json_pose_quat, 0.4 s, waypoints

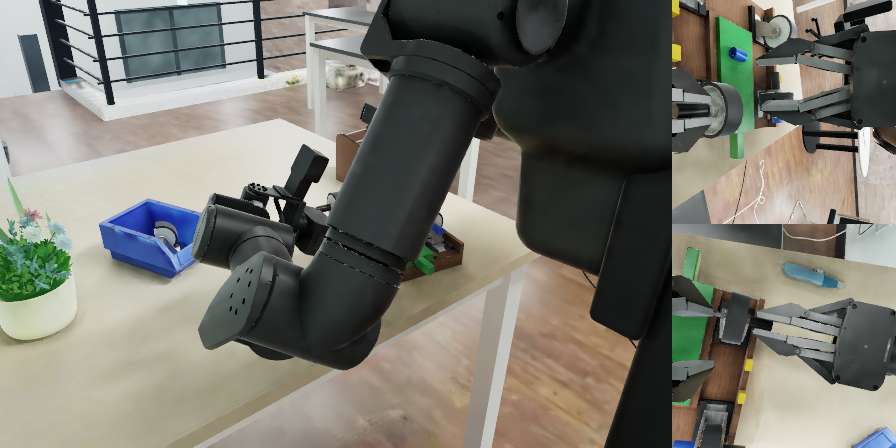R 302 23 125, 7 37 -93, 100 2 9, 39. L 291 97 87, -17 -89 -42, -98 19 0, 13. Camera -322 627 551, 69 -54 -47, -62 -79 0
{"right": {"position": [0.302, 0.023, 0.125], "rotation": [0.104, -0.680, -0.707, -0.162], "gripper": 0.039}, "left": {"position": [0.291, 0.097, 0.087], "rotation": [0.415, 0.537, -0.651, 0.341], "gripper": 0.013}}

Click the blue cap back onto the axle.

{"right": {"position": [0.333, -0.029, 0.118], "rotation": [0.175, -0.742, -0.607, -0.225], "gripper": 0.028}, "left": {"gripper": 0.000}}
